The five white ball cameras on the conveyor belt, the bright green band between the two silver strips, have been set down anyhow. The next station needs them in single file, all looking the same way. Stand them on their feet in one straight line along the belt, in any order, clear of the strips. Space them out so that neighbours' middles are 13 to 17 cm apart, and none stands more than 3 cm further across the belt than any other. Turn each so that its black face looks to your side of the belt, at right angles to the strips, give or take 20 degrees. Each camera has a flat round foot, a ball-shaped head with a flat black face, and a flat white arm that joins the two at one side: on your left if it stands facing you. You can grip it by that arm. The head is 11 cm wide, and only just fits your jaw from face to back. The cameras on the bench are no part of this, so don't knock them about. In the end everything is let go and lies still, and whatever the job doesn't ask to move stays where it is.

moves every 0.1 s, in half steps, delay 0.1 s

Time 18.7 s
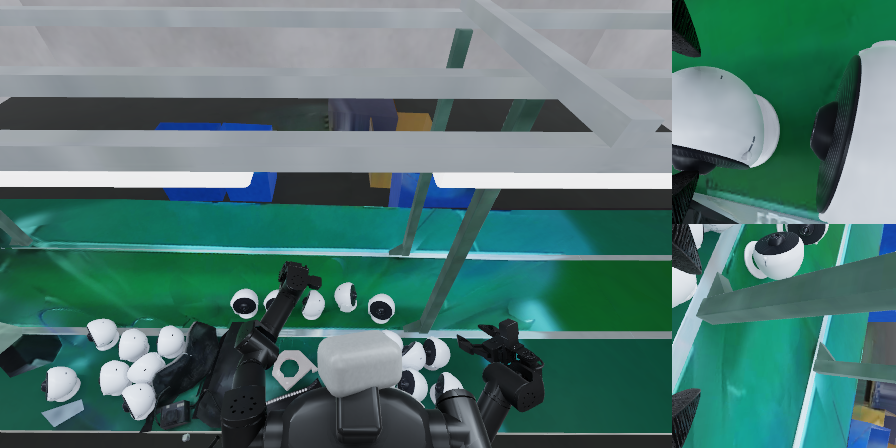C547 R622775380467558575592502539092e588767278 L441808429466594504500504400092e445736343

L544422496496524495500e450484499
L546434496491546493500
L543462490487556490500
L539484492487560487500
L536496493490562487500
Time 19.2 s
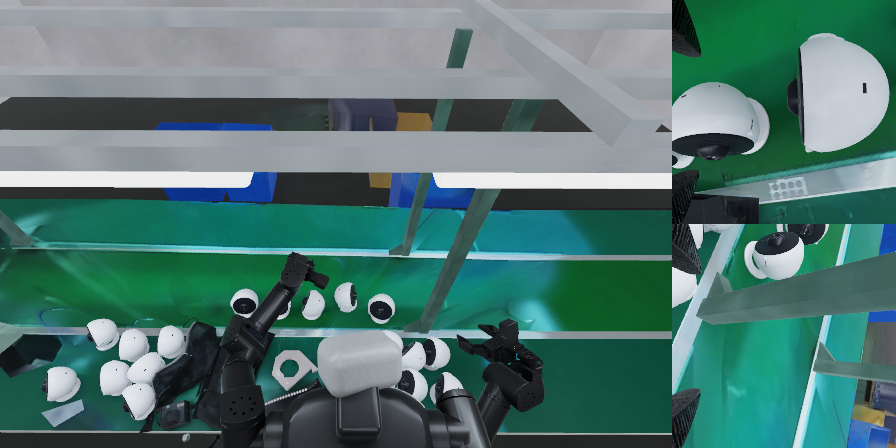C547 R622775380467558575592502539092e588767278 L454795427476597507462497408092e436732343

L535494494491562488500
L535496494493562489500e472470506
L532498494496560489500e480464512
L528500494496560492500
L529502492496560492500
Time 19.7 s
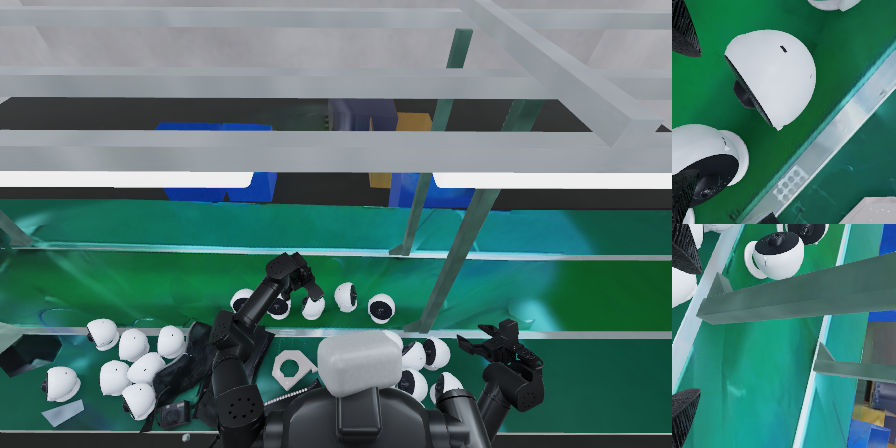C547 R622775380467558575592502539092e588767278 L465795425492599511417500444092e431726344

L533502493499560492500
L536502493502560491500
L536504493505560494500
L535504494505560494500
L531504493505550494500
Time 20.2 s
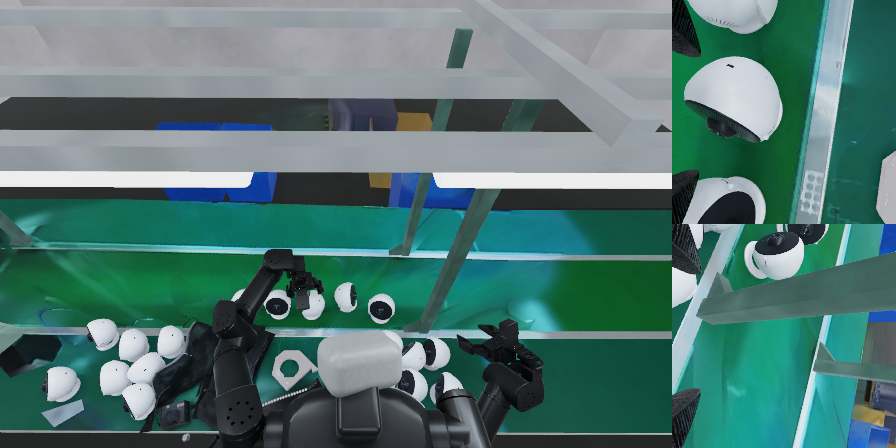C547 R622775380467558575592502539092e588767278 L475796423508599514400508498092e434719349

L524500496505540496500
L514502495504528498500
L511500496503516500500
L504500498502506501500
hold
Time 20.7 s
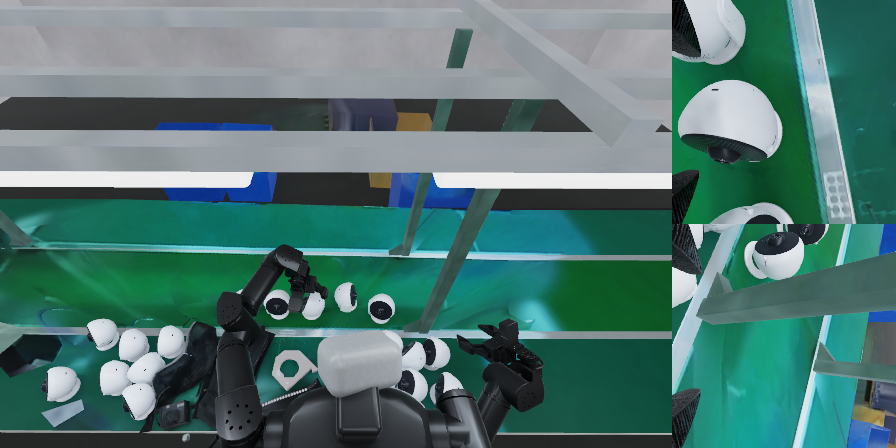C547 R622775380467558575592502539092e588767278 L479796422513598515402510519092e437714351

hold
hold
L497512500
L496522502
L499544504500502500500
L501564506
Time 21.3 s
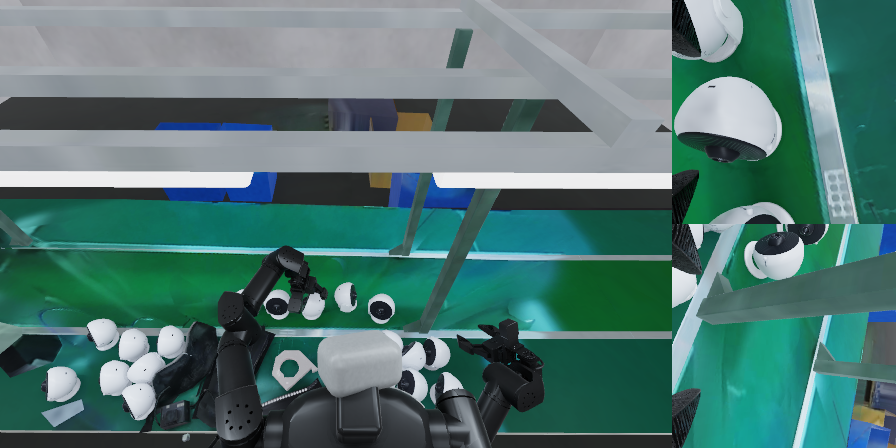C547 R622775380467558575592502539092e588767278 L478800424513598516403510520092e438715351

L503570502
L506568502
L508548503
L504534501
L502516501
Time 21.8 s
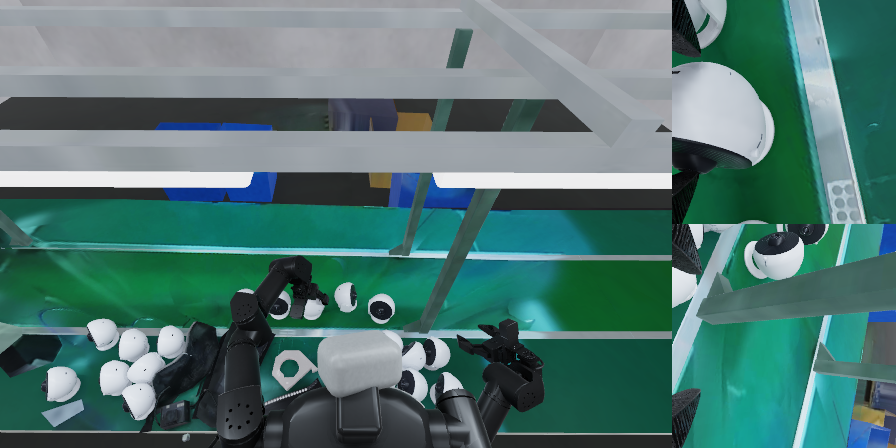C547 R622775380467558575592502539092e588767278 L480814425513598515403510521092e445717352

L500506500
hold
hold
L500500500498500499476
L500500500498500499476
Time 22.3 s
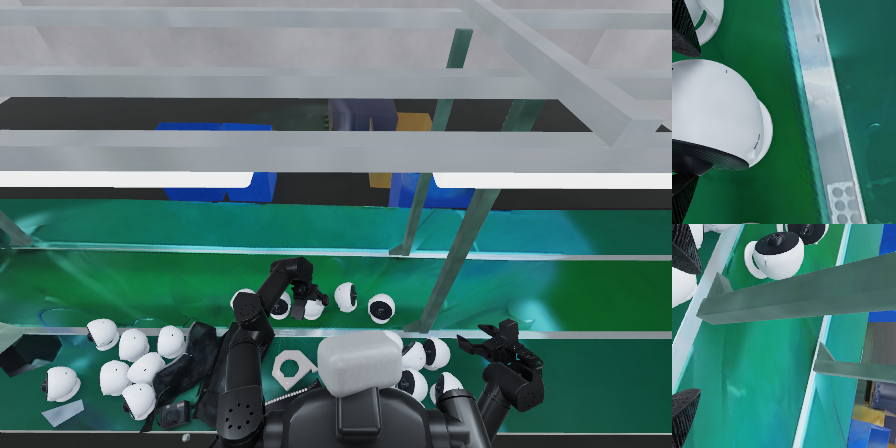C547 R622775380467558575592502539092e588767278 L480814425513598515403510520090e446717352

L500498500500500500479
L500498500500500500479
L503488500501500498479
L503480500
L502464501
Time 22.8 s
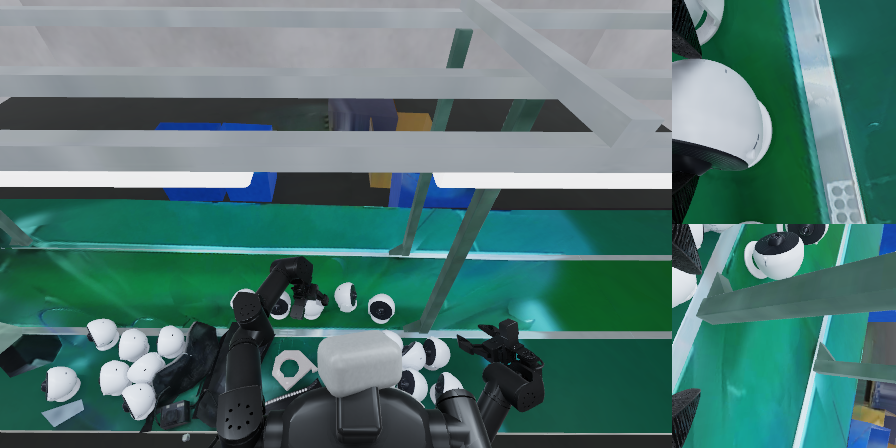C547 R622775380467558575592502539092e588767278 L479813425513598515403510521090e445717352

L502454501
L504464505
L504484505
L500496500
L500496500
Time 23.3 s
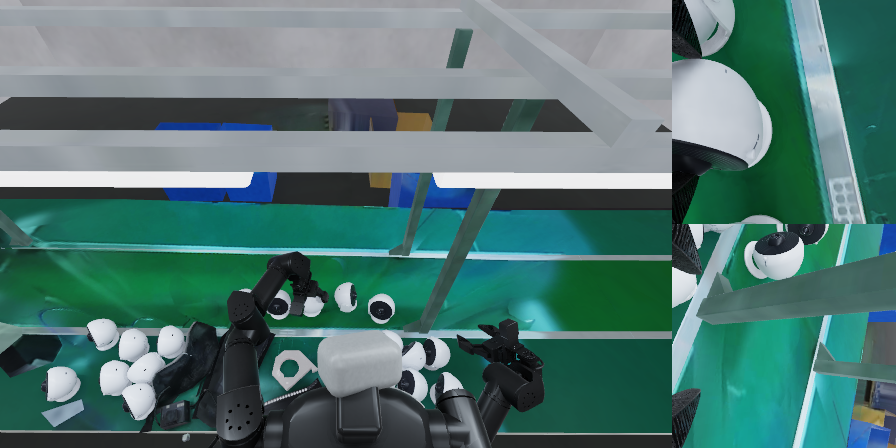C547 R622775380467558575592502539092e588767278 L480807425513598515403510521090e443716352

hold
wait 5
L499500502500494500490
L499500502500488500490
L499500504500472500490
L499500504500460500490
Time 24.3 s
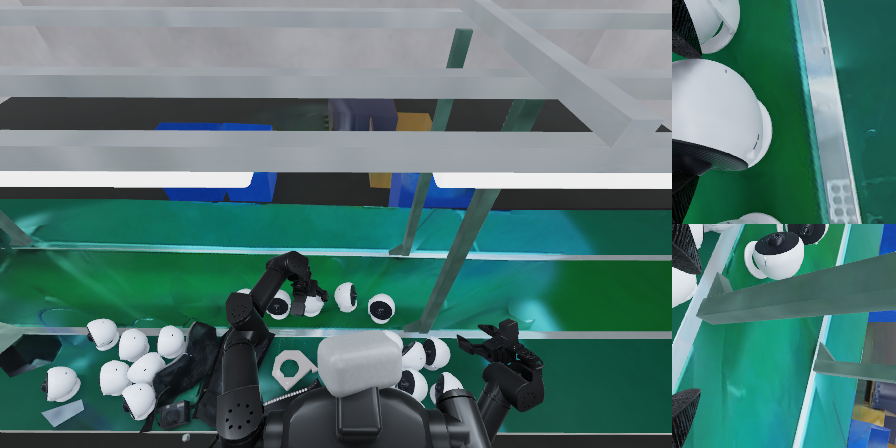C547 R622775380467558575592502539092e588767278 L479806425510598516401509510090e441719350

L500502503500448497490
L500502503500440497490
L502504501500436497490
L503502500500436497490
L504500501500436497490
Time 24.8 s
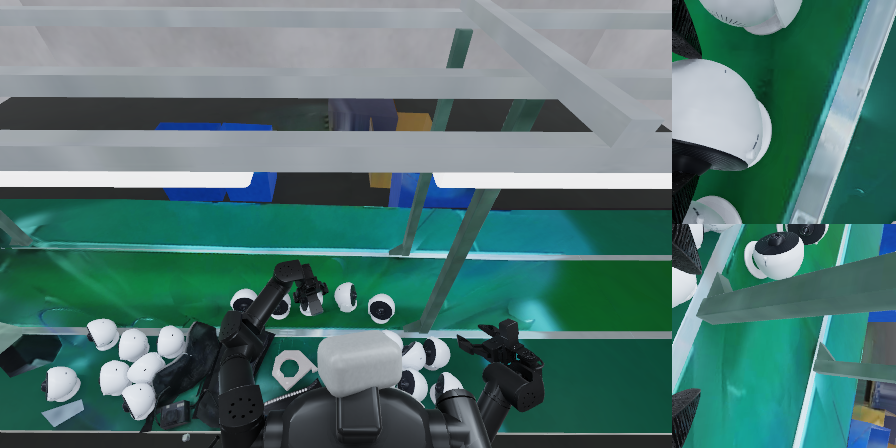C547 R622775380467558575592502539092e588767278 L477806427500598520410509457090e437731344

L504500501500436497490
L509502502501436498490
L509502502501436498490
L509502502500434497490
L506500505500432497490
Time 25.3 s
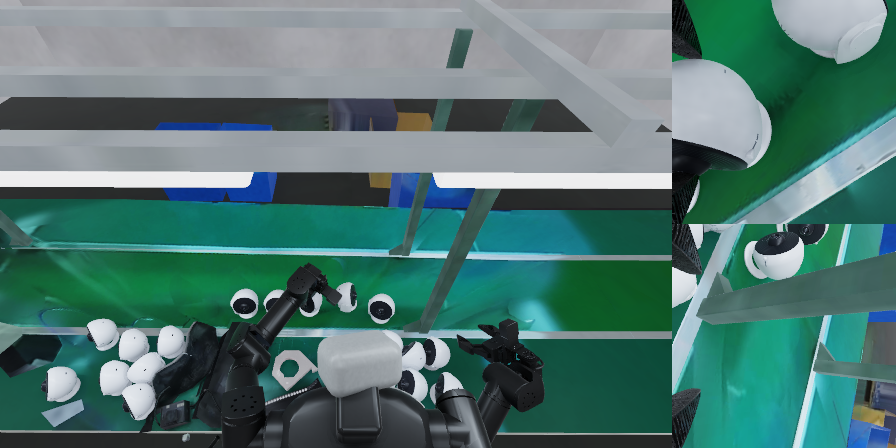C547 R622775380467558575592502539092e588767278 L476806428489598517452509413089e444739341

L505504504500432500490
L505508504500434500490
L506522505500454500490e557476518
L504534505500472500490e542476515
L495532504502488504490
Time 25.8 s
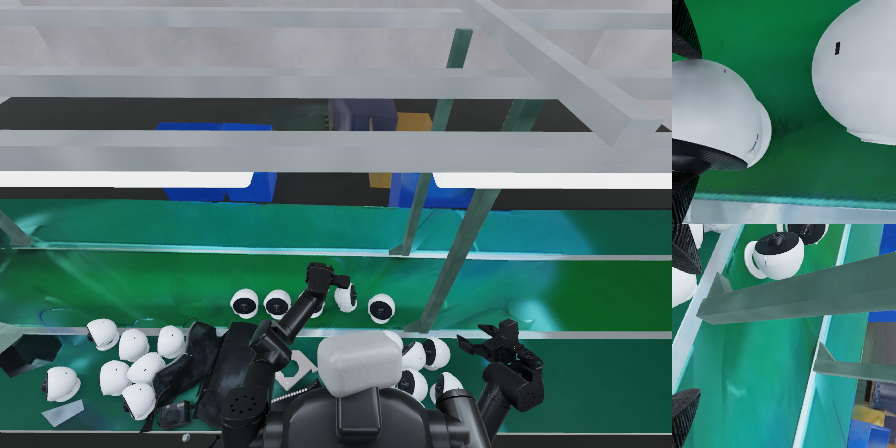C547 R622775380467558575592502539092e588767278 L476811429484598509498509400089e458737343

L499524502
L502512501
L501506498
hold
hold
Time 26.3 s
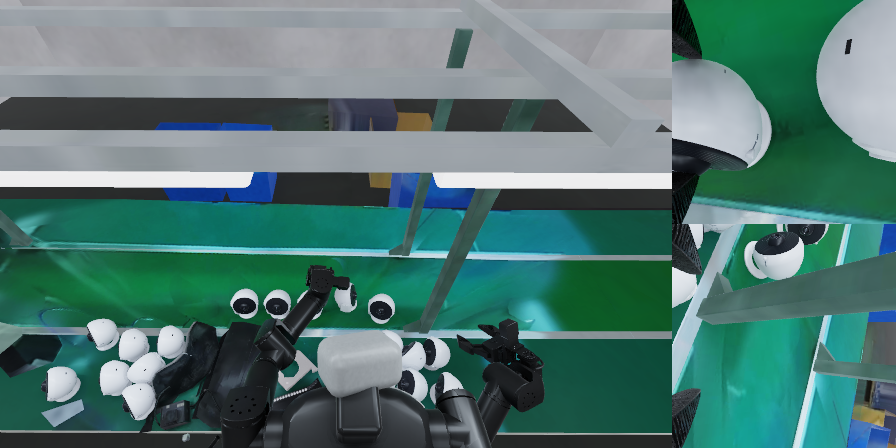C547 R622775380467558575592502539092e588767278 L476814429483598509500510400089e460736344

hold
hold
L502500501500500500514
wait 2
L499498502
L501484498
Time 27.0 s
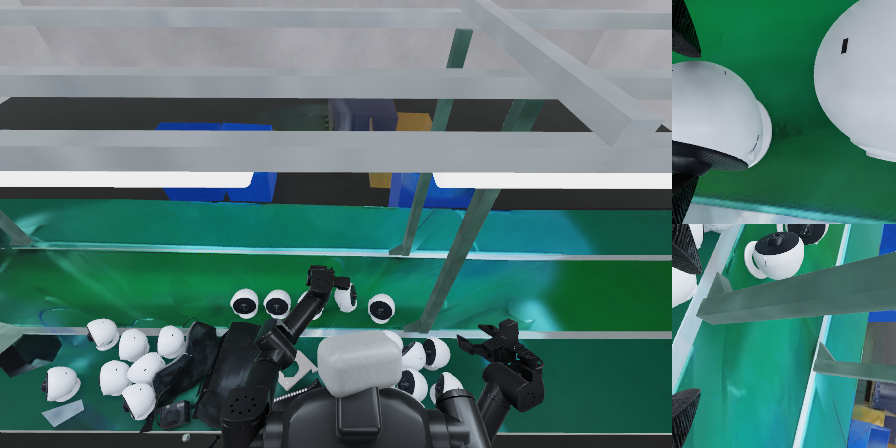C547 R622775380467558575592502539092e588767278 L476814429483598510500510400092e460736344

L504468498
L509434495e465482513
L515404491e455472519
L529412502506530505500
L550440501509554505500
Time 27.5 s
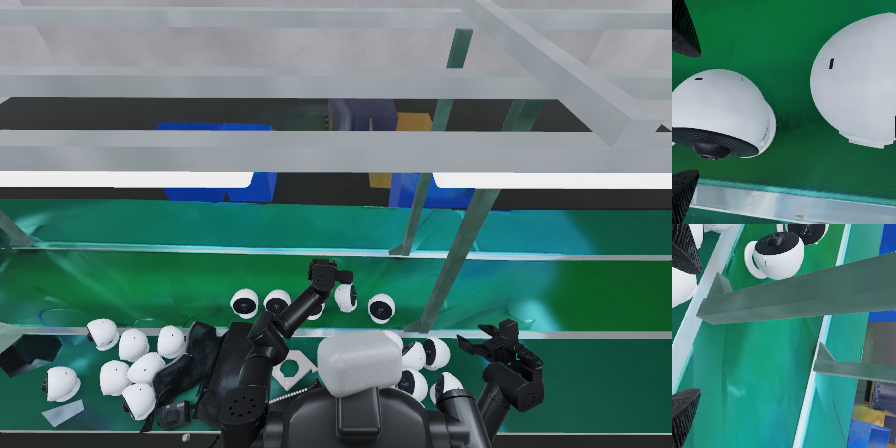C547 R622775380467558575592502539092e588767278 L481797428484598512492511401092e453733345

L553476493508566506500
L555498494508570506500
L551512496508568509500e463488502
L551512496510566513500e471480505
L548506500514568518500
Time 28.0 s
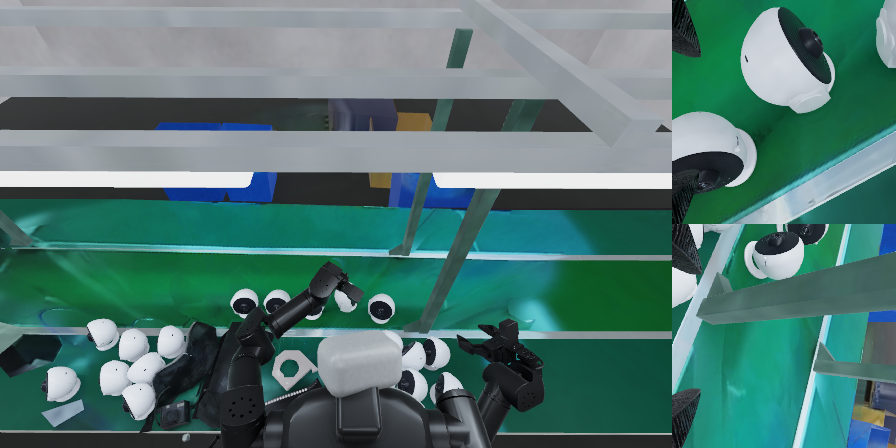C547 R622775380467558575592502539092e588767278 L497795428490595529436516425092e445732346

L551508499512568517500
L550510501512566520500
L549510502516564522500
L544512501516558522500
L541512499513552523500
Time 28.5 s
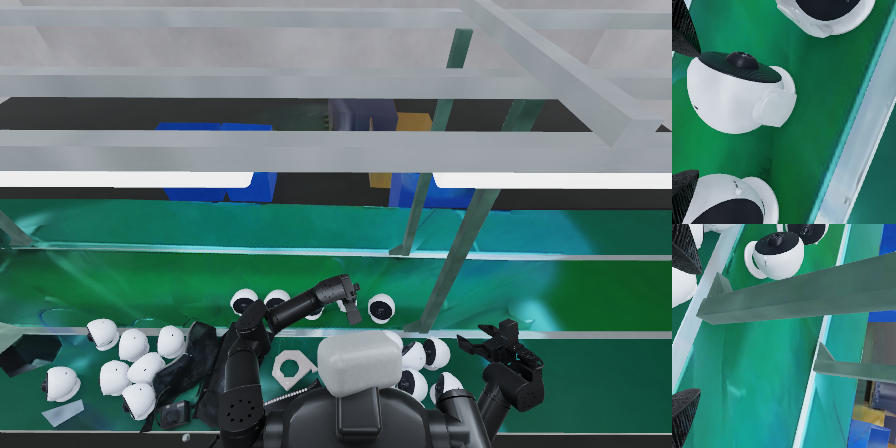C547 R622775380467558575592502539092e588767278 L511797428497589545403508477092e444727348

L527510501509534517500
L517506501507522511500
L504504501504510505500
hold
hold
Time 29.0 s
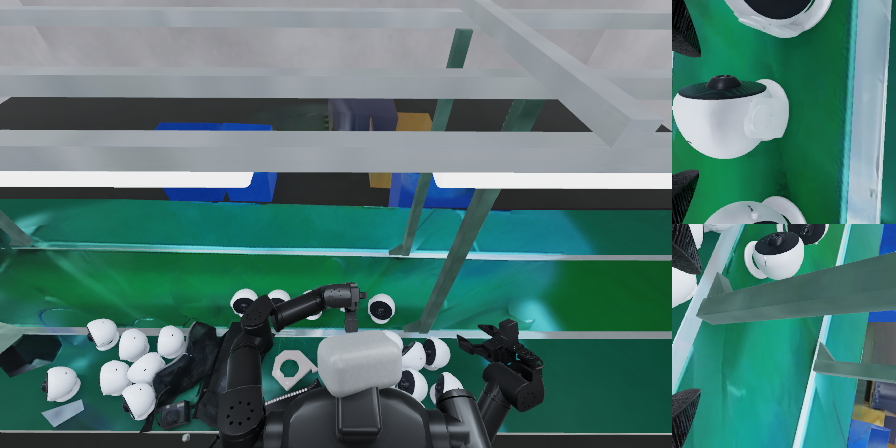C547 R622775380467558575592502539092e588767278 L515799427498587550400500495092e447724350

hold
L497508508
L493516512
L487538523
L484554531
L487562530
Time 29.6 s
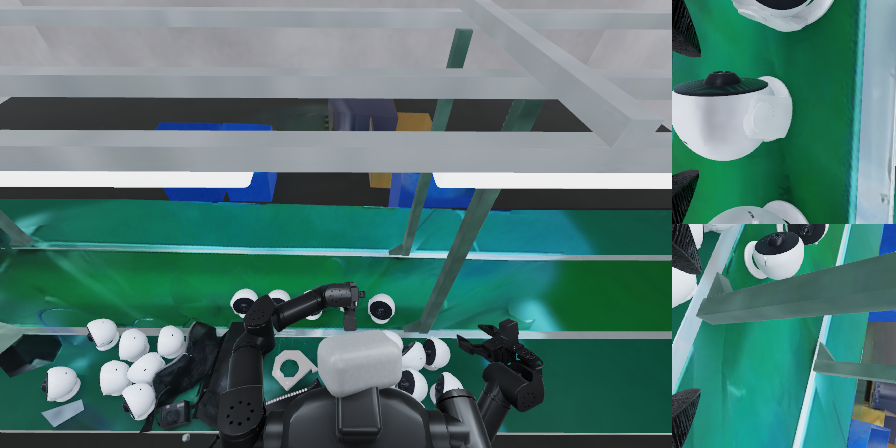C547 R622775380467558575592502539092e588767278 L514805432498586551400501496092e450725350

L491562528
L495546519
L494532511
L498516503
L498508499
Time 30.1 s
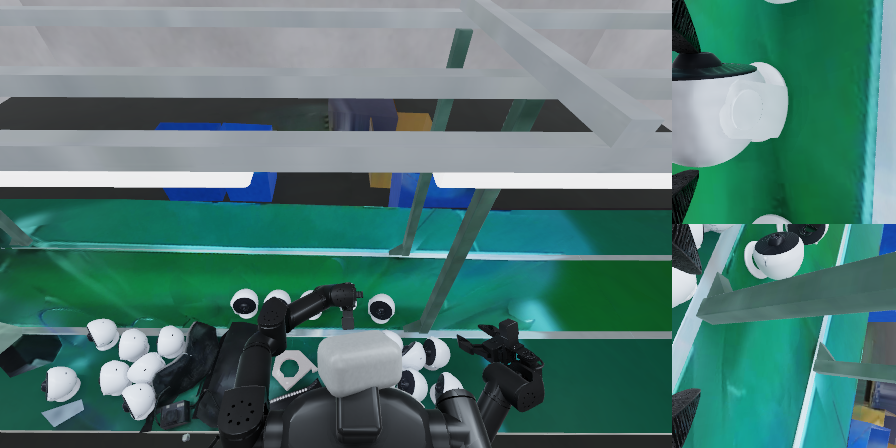C547 R622775380467558575592502539092e588767278 L513814437498586550400500495092e457726350

L498504499
L500504497
L500504497
L498504499
L498504499
L500504497
L500502497
L500502497
L498504499
L497504498
L497504498
L498504499
L497504498
L497504498
L500502497
L497504498
L497504498
L497504498
L496504499
L496504499
L496502499
L496502499
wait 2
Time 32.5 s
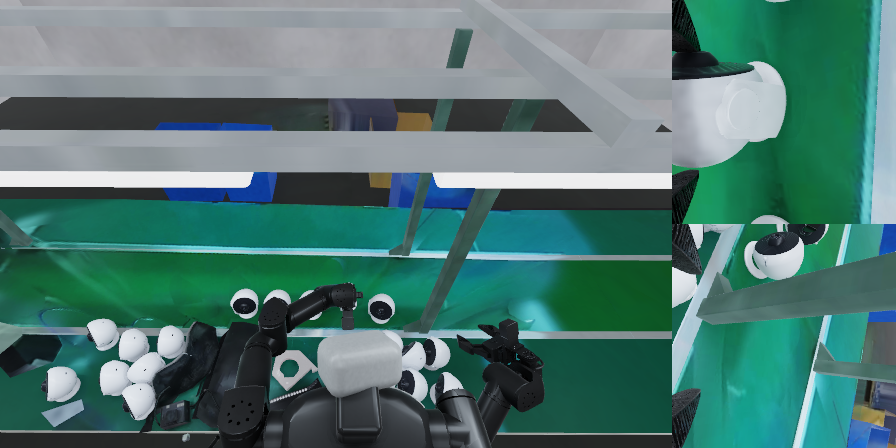C547 R622775380467558575592502539092e588767278 L513814437498586550400500495092e457726349

hold
L498502499499500502476
L500500500500500500476
L497500500500500500479
L498500499500500500479
L500490500500500500479
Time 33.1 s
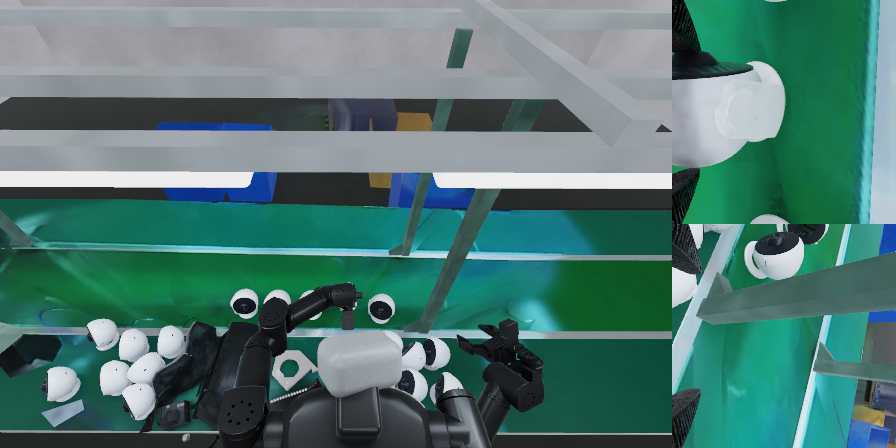C547 R622775380467558575592502539092e588767278 L513814437498587550400500496090e457726350

L500480500
L500462503
L502446507
L504460508
L505482506
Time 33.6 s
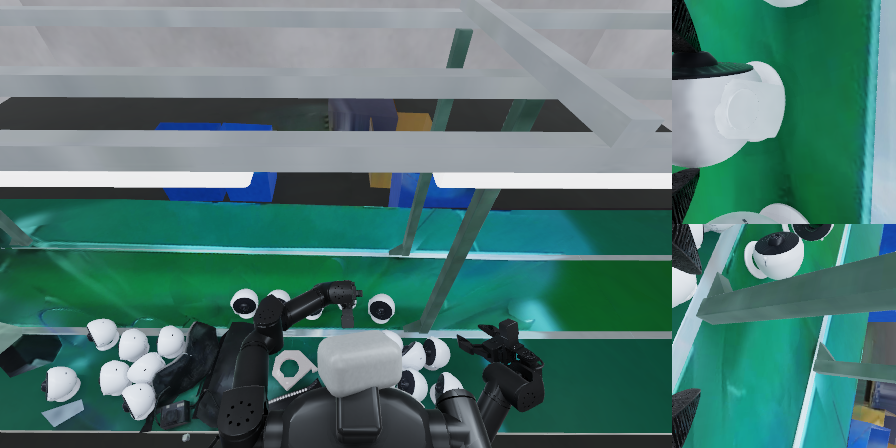C547 R622775380467558575592502539092e588767278 L513808436497587550400500496090e454724350

L502494504
L502496504
L502494504
L502494504
L503494502
L503494502
L503494502
L502494504
L502494504
L502494504
L502496504
L502496504
L503496502
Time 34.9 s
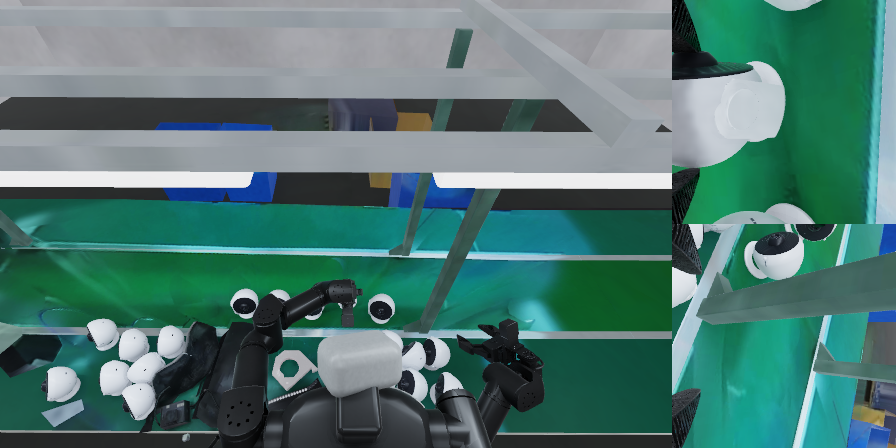C547 R622775380467558575592502539092e588767278 L512808437497587550400499496090e454724351

L503496502
L503496502
L503496502
L504496501
L504496501
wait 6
L501500498500508500490
L501500498500516500490
L495500496499534502490
L492498494500550503490
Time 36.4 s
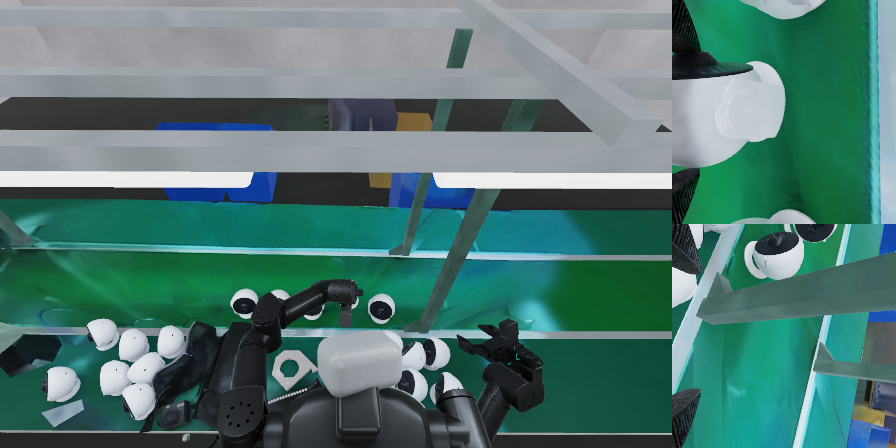C547 R622775380467558575592502539092e588767278 L515807435506587549400501510090e452721351

L489496494500556503490
L491498493500560503490
L489498494502558501490
L488500493502556504490
L487502490502556504490
